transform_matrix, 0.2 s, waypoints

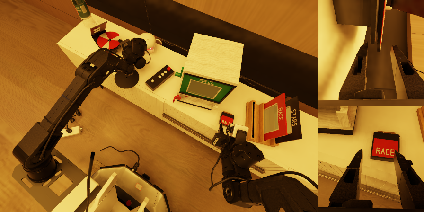R 449 -181 345, 85 25 -45, 30 -95 3, 37. L 575 460 328, 33 93 -15, 5 14 99, 27. Camera 183 -33 919, 32 21 -92, 54 -84 0
right matrix: 0.424 0.299 0.855 0.449 0.161 -0.954 0.254 -0.181 0.891 0.030 -0.452 0.345; gripper: 0.037
left matrix: -0.941 0.054 0.335 0.575 0.339 0.136 0.931 0.460 0.004 0.989 -0.146 0.328; gripper: 0.027

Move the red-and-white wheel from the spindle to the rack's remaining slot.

right matrix: 0.387 0.437 0.812 0.435 0.253 -0.897 0.362 -0.162 0.887 0.066 -0.458 0.333; gripper: 0.032
left matrix: -0.943 0.051 0.329 0.584 0.333 0.134 0.933 0.486 0.003 0.990 -0.144 0.329; gripper: 0.026
